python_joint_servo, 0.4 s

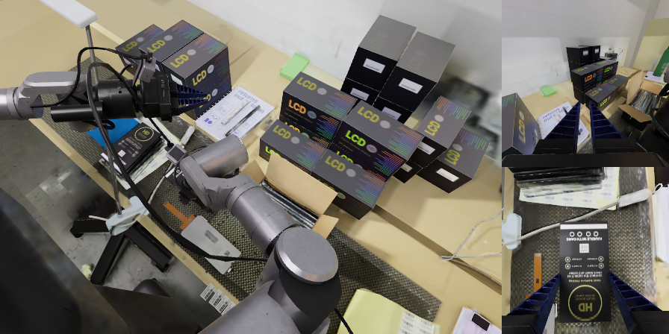R joints -69 -26 75 -86 111 -56 74, 335 88 30, 1 45 -89, 100 0 1, 86. L joints -11 64 -26 -115 -17 -1 19, 467 145 240, 76 -64 -12, -64 -77 0, 19. Camera 176 -238 749, 37 30 -88, 63 -78 0
right.servo_j([-1.209, -0.459, 1.306, -1.502, 1.939, -0.972, 1.289])
right.gripper.move(0.086)
left.servo_j([-0.185, 1.109, -0.459, -2.008, -0.293, -0.015, 0.336])
left.gripper.move(0.019)

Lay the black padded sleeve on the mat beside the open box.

right.servo_j([-1.192, -0.441, 1.315, -1.455, 1.936, -0.950, 1.258])
right.gripper.move(0.078)
left.gripper.move(0.020)
